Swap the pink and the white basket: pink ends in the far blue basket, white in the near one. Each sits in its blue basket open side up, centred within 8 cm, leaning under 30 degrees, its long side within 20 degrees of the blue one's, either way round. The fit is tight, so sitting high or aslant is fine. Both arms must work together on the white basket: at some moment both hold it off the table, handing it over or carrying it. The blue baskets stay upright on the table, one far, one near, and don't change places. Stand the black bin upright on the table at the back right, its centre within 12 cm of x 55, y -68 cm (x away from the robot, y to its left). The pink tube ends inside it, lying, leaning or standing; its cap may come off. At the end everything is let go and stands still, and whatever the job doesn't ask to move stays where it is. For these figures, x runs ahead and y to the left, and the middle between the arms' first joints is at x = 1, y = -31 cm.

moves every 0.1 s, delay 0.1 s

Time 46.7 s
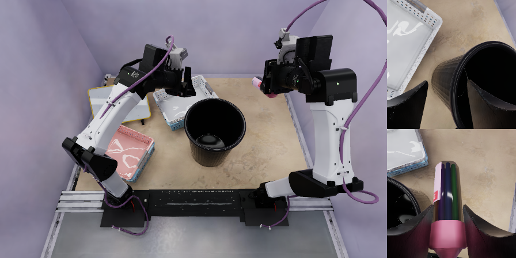C560 R565615360486563576598500518041 L497633370560562551579461453057

R476497482498489498490 L450523494485471512500
R477498483498489498490 L450529493484471512500
R477499483498490498490 L450532493483471513500
R478501484497490498490 L449534491483471513495
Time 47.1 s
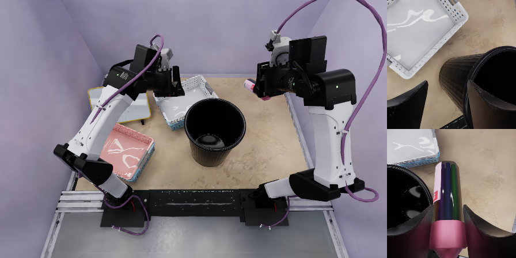C560 R559614357479563575596500527041 L486634369545569557589462475057

R479500484497490498490 L449532491484471513495
R480499484498491498490 L449531489484470513495
R479501486498491498490 L448529488484470513500
R478504486497490498490 L448529487484470513500
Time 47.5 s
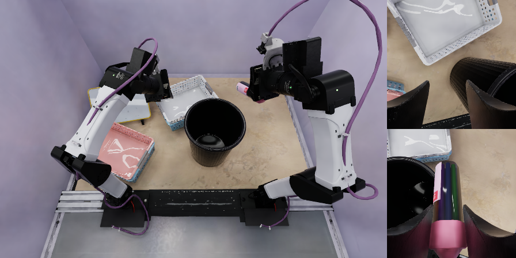C560 R552613353471563572593500537041 L474640368524578558595469503053

R479504487497491497490 L447530487484470513500
R479503487497491497490 L447530486484471513500
R478503487497491497490 L448531485484471514500
R478505489496491497490 L448532484484471514495
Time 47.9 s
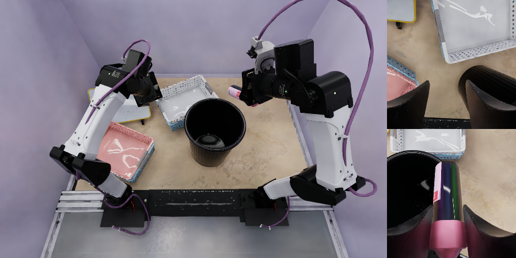C560 R544611348463563568588501548041 L459645367501585553591478534052

R479507490496492497490 L449533484483471514495
R479508490496492497490 L448534484482471515500
R479508489496492496490 L448534484482471515500
R479508489496492496490 L449537483481471515500
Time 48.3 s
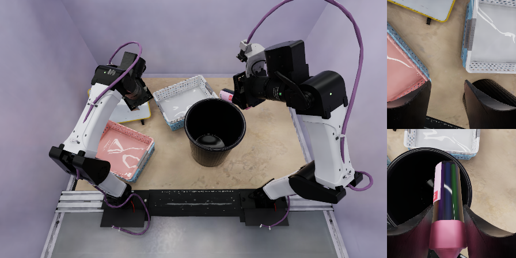C560 R538612345457564564584501555041 L449649365485588545582486555048

R479508489496492496490 L450537482481471515500
R480510490496492496490 L450537481480471515500
R482511490496493496490 L453536481481473515500
R487509493496495496490 L462531482483479513500
